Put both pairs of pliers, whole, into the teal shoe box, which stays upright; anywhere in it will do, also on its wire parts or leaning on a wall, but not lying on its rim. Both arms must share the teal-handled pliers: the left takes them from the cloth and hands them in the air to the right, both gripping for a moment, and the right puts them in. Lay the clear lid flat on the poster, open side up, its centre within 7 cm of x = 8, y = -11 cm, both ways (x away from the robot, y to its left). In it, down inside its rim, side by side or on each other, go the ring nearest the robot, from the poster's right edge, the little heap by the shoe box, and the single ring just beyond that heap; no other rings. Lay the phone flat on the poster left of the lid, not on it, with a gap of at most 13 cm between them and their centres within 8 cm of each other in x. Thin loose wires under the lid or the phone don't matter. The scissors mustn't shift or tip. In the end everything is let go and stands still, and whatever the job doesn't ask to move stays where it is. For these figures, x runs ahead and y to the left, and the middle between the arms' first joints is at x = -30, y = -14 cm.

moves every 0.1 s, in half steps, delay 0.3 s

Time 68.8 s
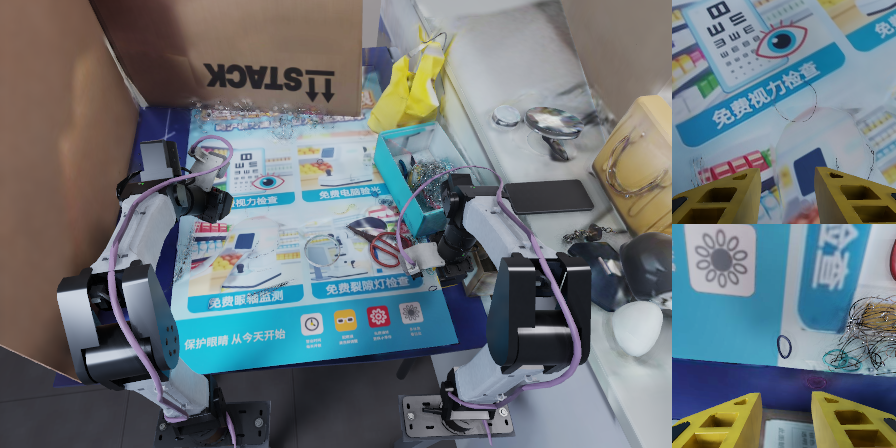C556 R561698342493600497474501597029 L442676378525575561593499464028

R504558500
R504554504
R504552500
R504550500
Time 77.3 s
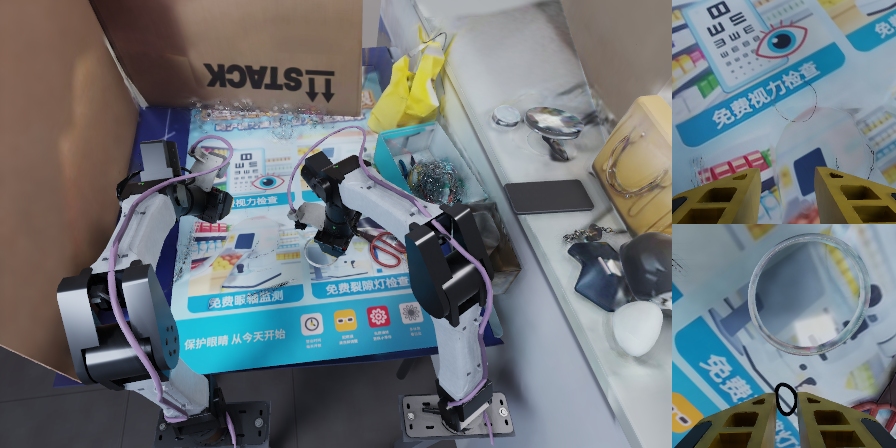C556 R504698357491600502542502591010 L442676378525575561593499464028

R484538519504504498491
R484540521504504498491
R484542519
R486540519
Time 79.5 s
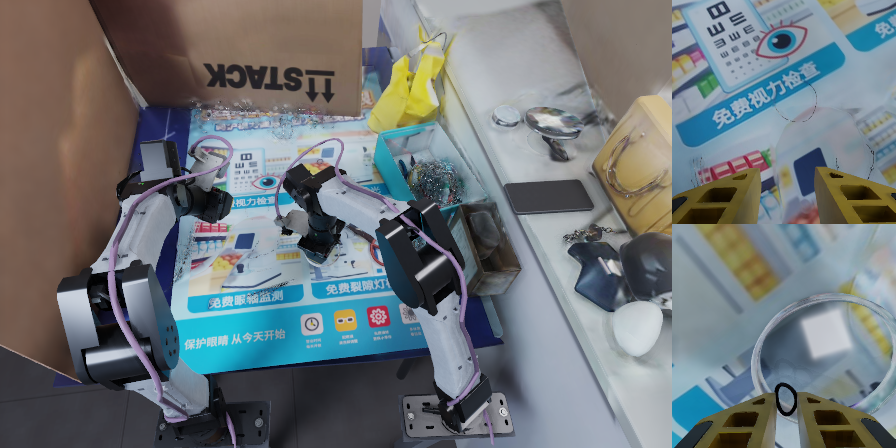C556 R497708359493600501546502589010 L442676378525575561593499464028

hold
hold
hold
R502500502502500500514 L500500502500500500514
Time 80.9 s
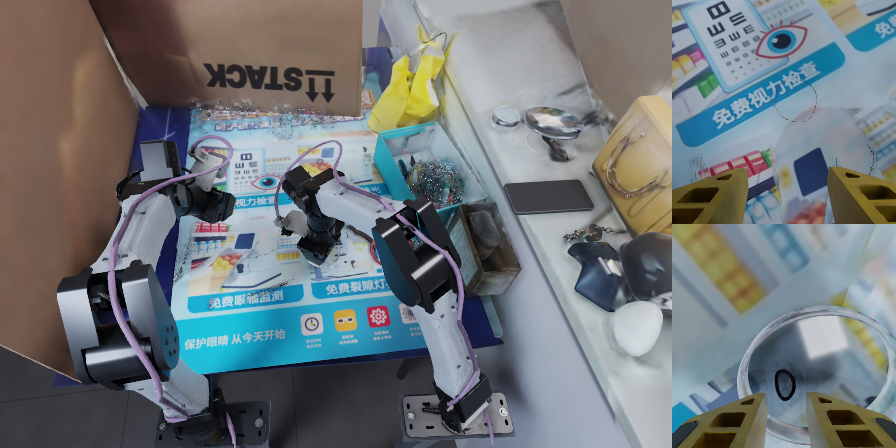C556 R497709360494600502546501589020 L442676378525575561593499464041

R551392492504516506500
R556406493505530508500
R563422489505542510500
R567436486505548512500
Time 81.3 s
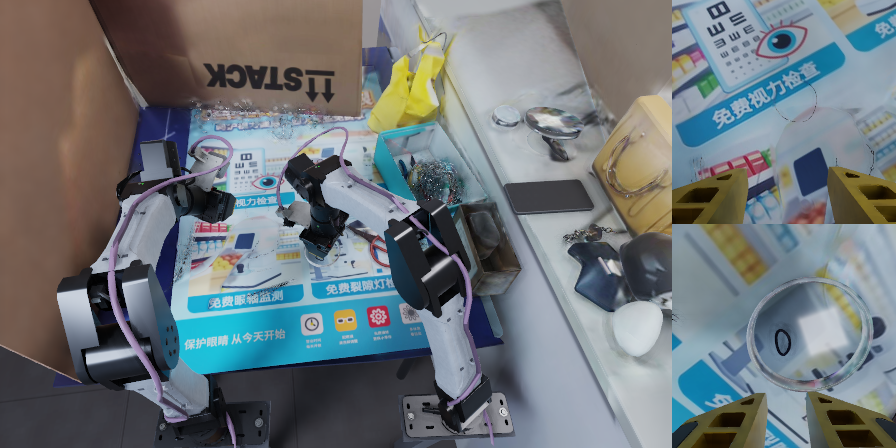C556 R501696360493600504548500588020 L442676378525575561593499464041

R571444484505552512500
R567444488507552513500
R566444493511554513500
R566444493511554513500
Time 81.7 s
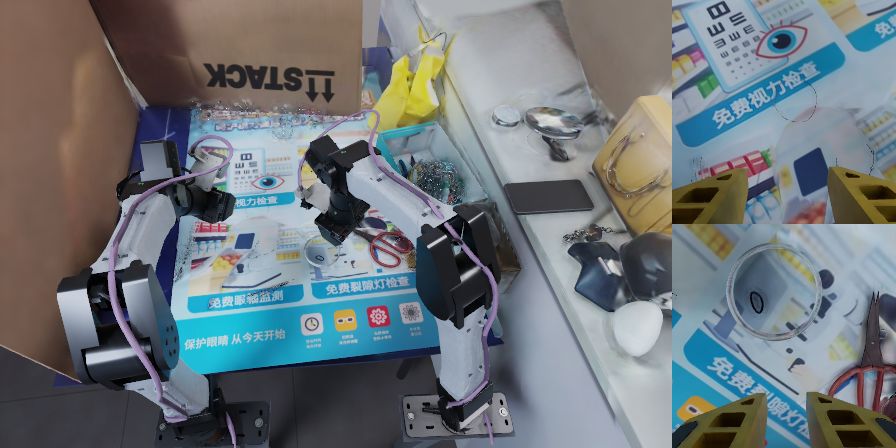C556 R510686359490599510565499576020 L442676378525575561593499464041

R564446497513554513500 L512502503500506500500
R566446499515554511500 L527504506502510500500
R566448501517554509500 L547508510502516500500
R568448500517554507500 L565510515502522500500
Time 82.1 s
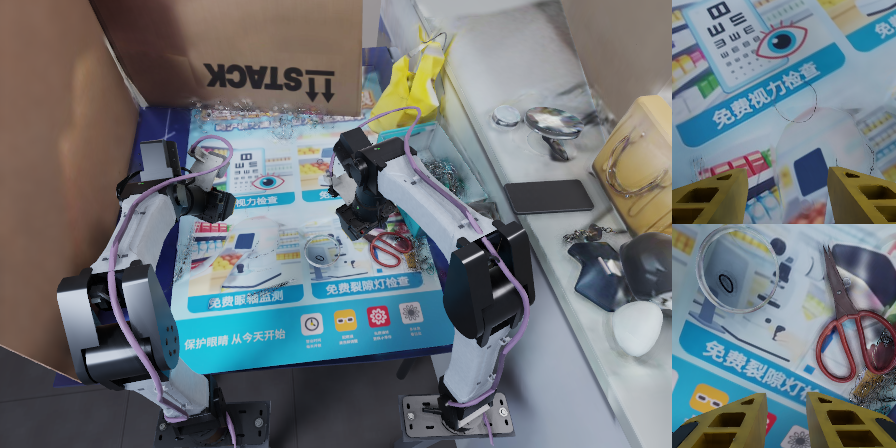C556 R520679358489598517583500556020 L442676379524575561593499464041

R570448500518554505500 L576510518504526498500
R572448500518556505500 L574506520506526498500
R574450498518556503500 L572502520508526497500
R576450496518556503500 L574500522508528497500
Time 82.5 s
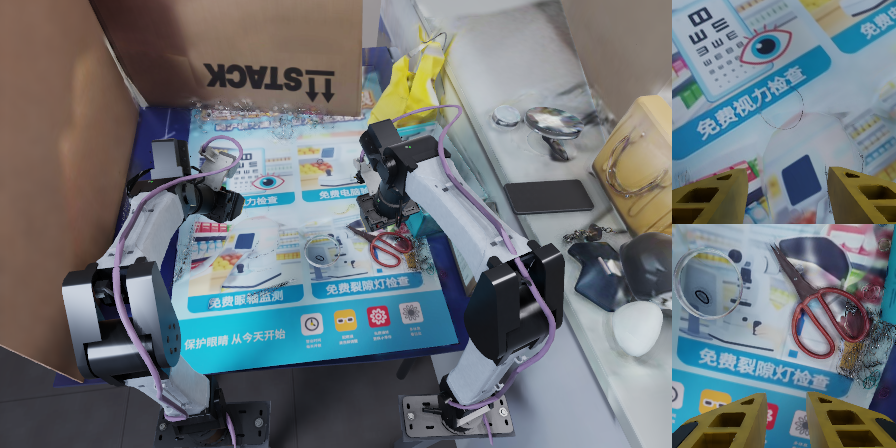C556 R529671358490596526594501533020 L450678380529576558590499456041

R578450494516556501500 L576502522508528497500
R578452492516556499500 L576504522508528495500
R578450492516556497500 L578504518506528496500
R578446494518556497500 L576504518506528496500
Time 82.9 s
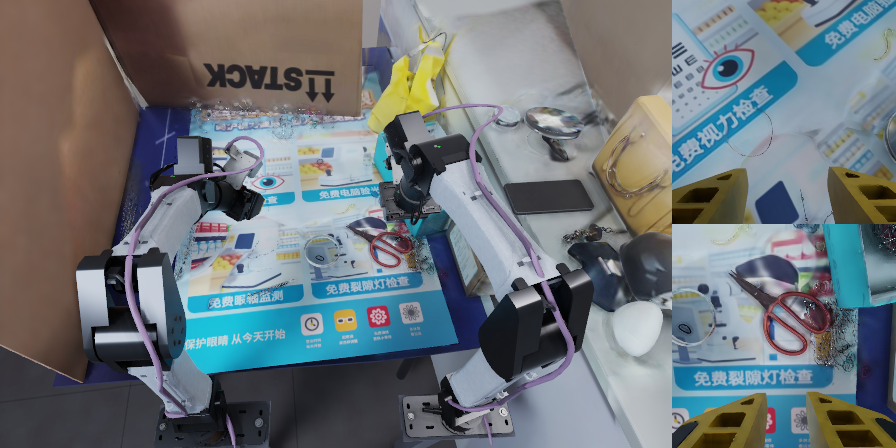C556 R539664359496593537600501507020 L461679383537574556584499446041

R580440497520556494500 L578502518508528495500
R582438497522556494500 L578504518508528495500
R582442497521556492500 L578506516506528496500
R584446497521556490500 L578504518506528496500
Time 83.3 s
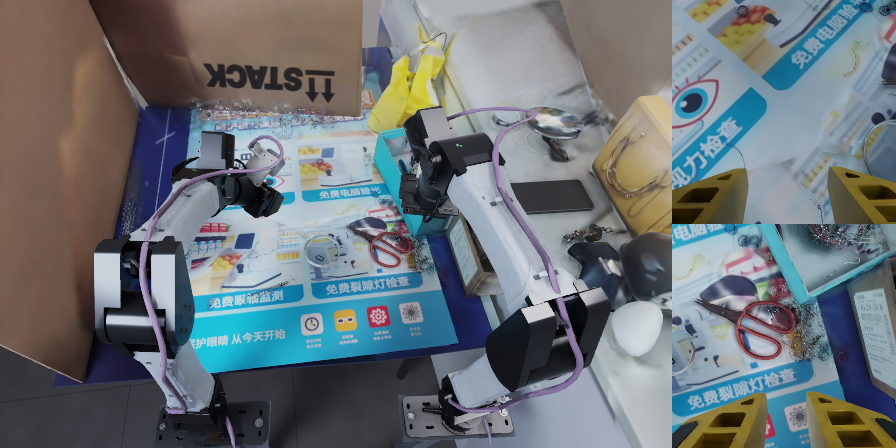C556 R549659359508591540598500482020 L472680386544573552576499436041

R586450499521558490500 L578504516506528496500
R588452501521558488500 L577506514506528496500
R589458503519558486500 L577508512503528494500
R589464503517558487500 L577510512503530494500
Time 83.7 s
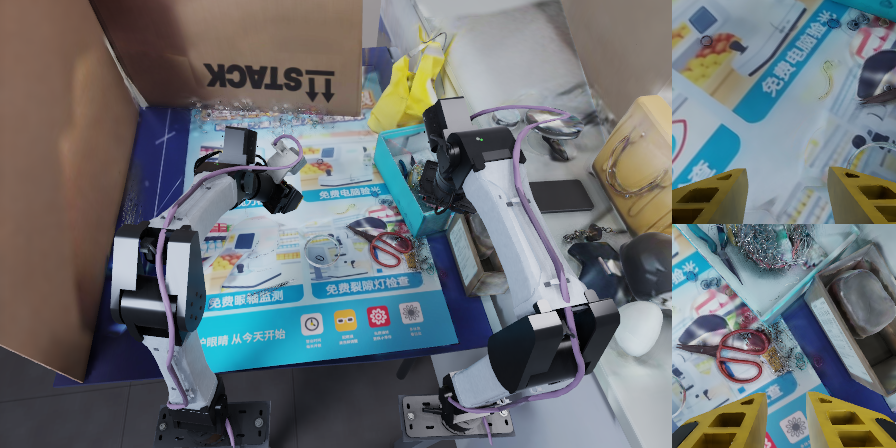C556 R559653360521588543590499457020 L483681389551572547568500427041

R589474507515556485500 L577512512503530494500
R591480507513558483500 L577514510502530494500
R589484509513556483500 L577518508500530494500
R587484509513554483500 L575522508500530496500
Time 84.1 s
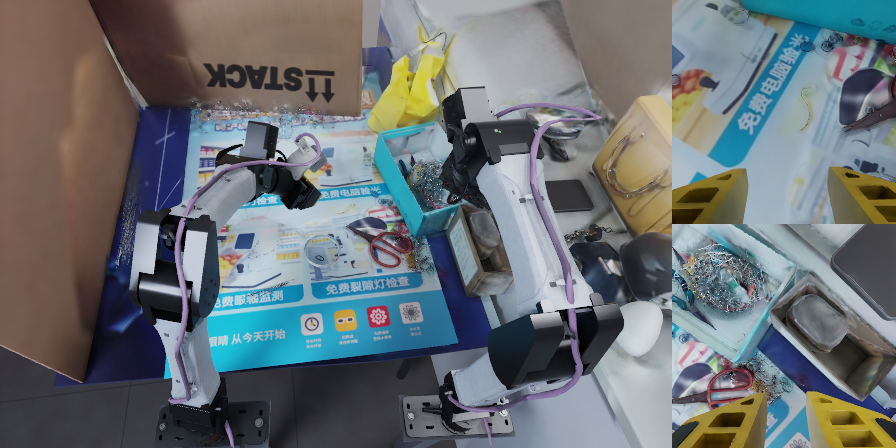C556 R570648361536583542576500435020 L495682393558570542558500419041

R583486507512552481500 L573528504498530496500
R581486507510550481500 L570532502498530496500
R575488508510546481500 L570534502496530494500
R575490506508544481500 L568536502496530494500
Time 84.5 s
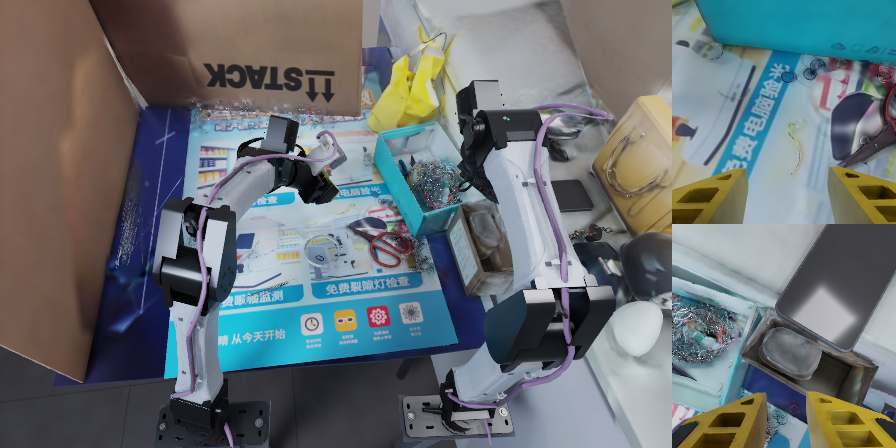C556 R582648364551579534557499418020 L506684397565567536547502412041

R570490502507542481500 L568538502496532494500
R568490502507540481500 L566542501494532497500
R550488496505530486500 L548534492494524497500
R548490494503526486500 L541534489492522497500
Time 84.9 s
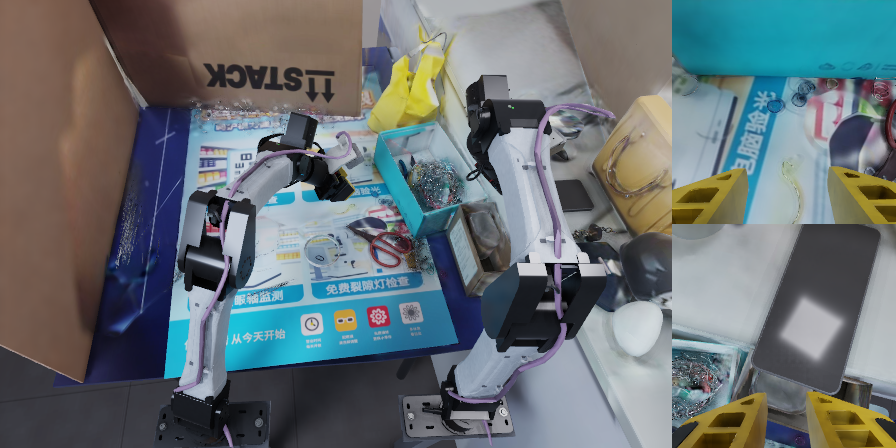C556 R591649367561575525539499408020 L516688401570566528536502407041

R544488492503524486500 L537532487492522497500
R546488496503526486500 L540530495494522497500
R538490493501520488500 L531530487492518499500
R533490491501518488500 L526534480490516499500
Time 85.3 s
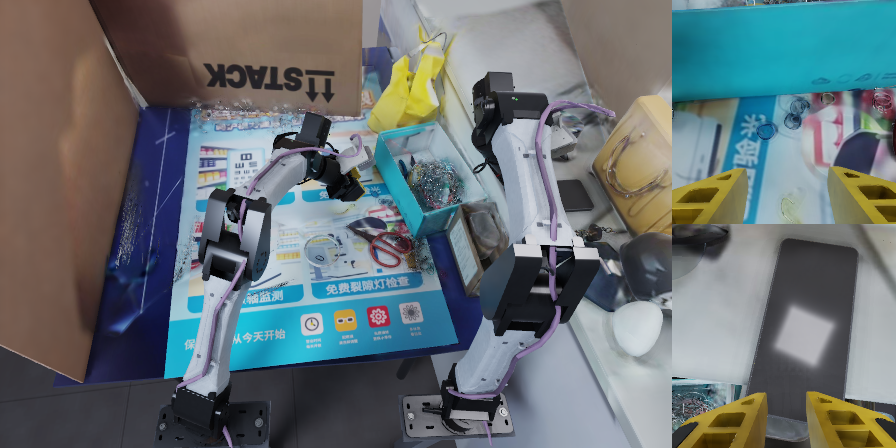C556 R596649368566572518527499404020 L523691404573565522527502404041

R531488489499516488500 L524530480490514499500
R531488491499516488500 L523526486492514497500
R532490493499514488500 L523526486492514499500
R529492490499514488500 L523528484492514499500
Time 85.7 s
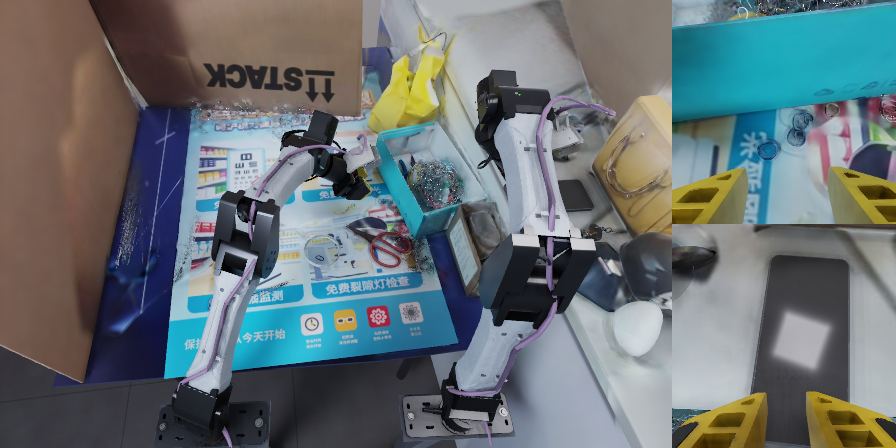C556 R599649369569571514520500402020 L527694405574564518521502402041

R529490490499514490500 L523530482490512499500
R529488492499514490500 L522530480490512499500
R525488492499510490500 L518526478490510499500
R521490488497508490500 L512522479490510499500
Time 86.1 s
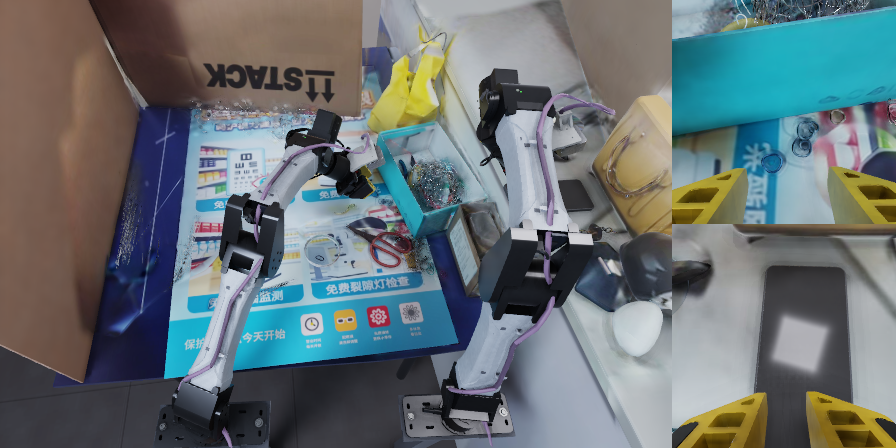C556 R601650370571570511515500401020 L529695407575564516518503402041

R517490489497506490500 L508518477490508499500
R517490489497506490500 L508516481492506499500
R517490489497506490500 L506518479492506499500
R517490489497504492500 L508518479492506499500
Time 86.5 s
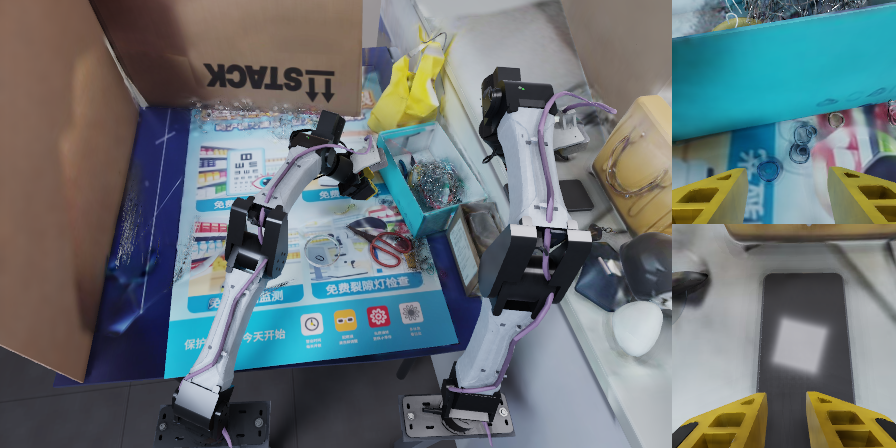C556 R602650370571569510513501401020 L530696407576564514516503401041

R517490491497504492500 L508518479492506499500
R515490491497504492500 L506518479492506499500
R515492491497504492500 L506518479492506499500
R515492491497504492500 L508518479492506499500
R515490491497504492500 L508518479492506499500
R515492491497504492500 L506518479492506499500
R515492491497504492500 L506518479492506499500
R515492491497504492500 L508520479492506499500
R515490491497504492500 L506518479492506499500
R515492491497504492500 L506518479492506499500
R515492491497504492500 L508518479492506499500
R513492493498504494500 L506518479492506499500
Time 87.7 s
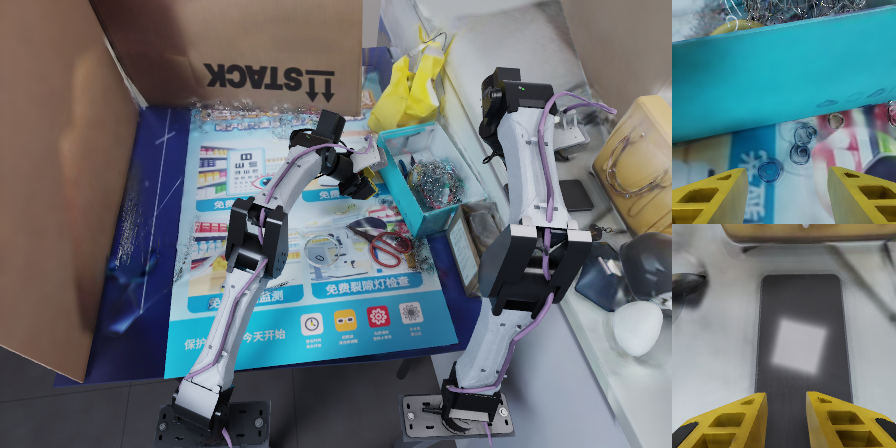C556 R603649370572569509512500401020 L530696407576564514515503401041

R511492493498504494500 L506518479492506499500
R511494493498504494500 L508518479492506499500
R511494493498502494500 L508518479490506499500
R511494493500502494500 L508518479490506499500
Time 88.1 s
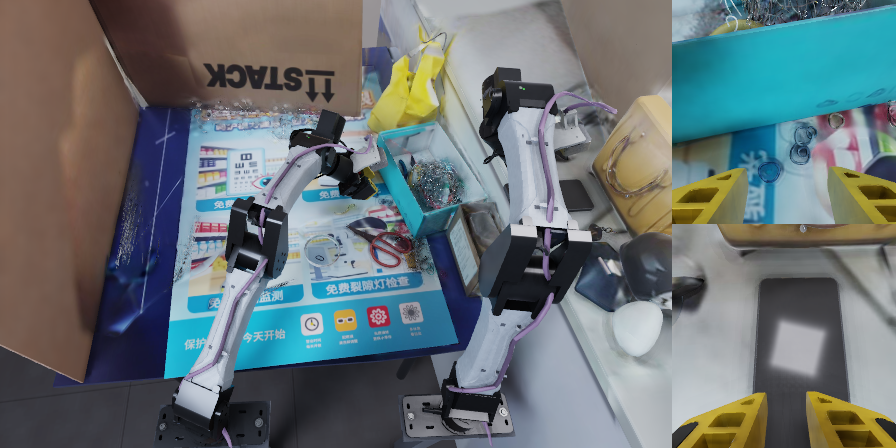C556 R603649370572569508512500401020 L530696407576564514515503401041

R511494493498502494500 L508518479492506499500
R511494491498502494500 L508518481492506497500
R511494491498502494500 L508520481492506499500
R511494491498502494500 L508520481492506499500
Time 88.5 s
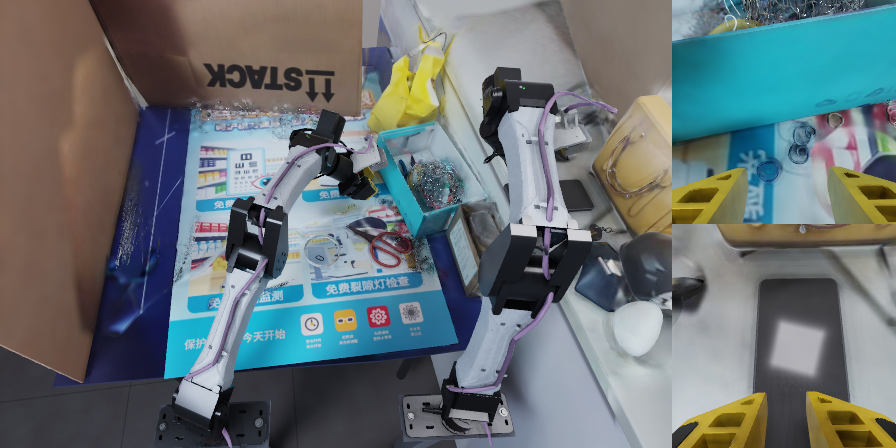C556 R603649370572569508511500401020 L530696406575564513515502401041

R511494491498502494500 L507520481492504499500
R511494491498502494500 L517530483492506497500
R511494491498502494500 L525540484492506495500
R511494491498502494500 L539554489493506491500
R511494491498502494500 L547570490491506489500
R509496491498502494500 L539566487489504491500
R505498494 L533568485489504493500
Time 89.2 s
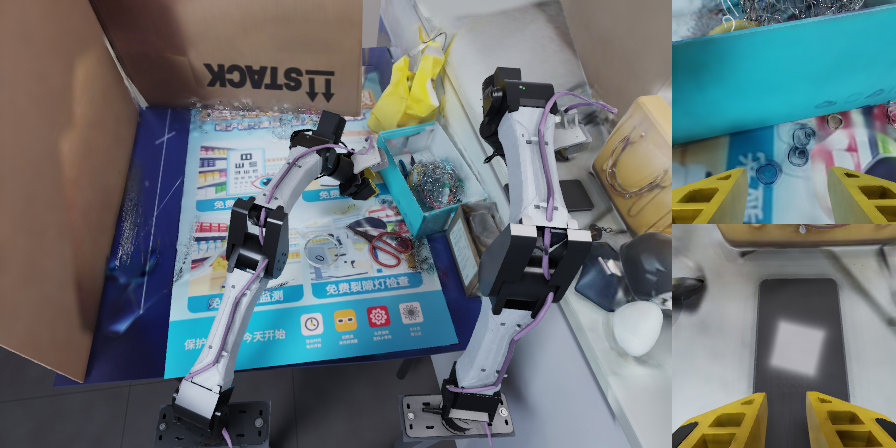C556 R603649370573568508511500401020 L532697407576563513515503401041

R502498496 L525560486491502493500
R500496496 L521548490493502493500
R500498496 L517552489492504495500
R500498496 L517548487492504497500
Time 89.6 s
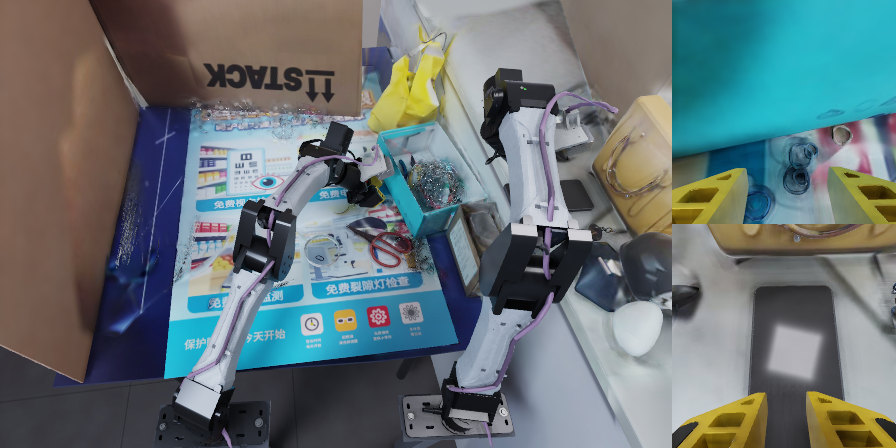C556 R604649369574567507510499401020 L536704407578561512514502401041

R500498496 L515546485492504497500
R500498498 L515538487494504497500
R500498496 L513532487494504497500
R500496498 L511532483492504497500
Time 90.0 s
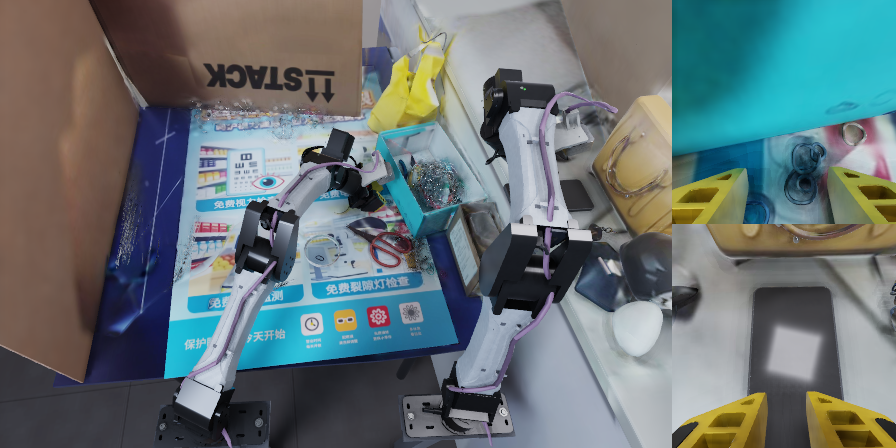C556 R605649369574567507510498401020 L537710407579561512514501401041

R500496498 L508532481492504499500
R500494498 L508520481492504499500
R500494498 L508514481490504499500
R500496498 L508514479490504499500
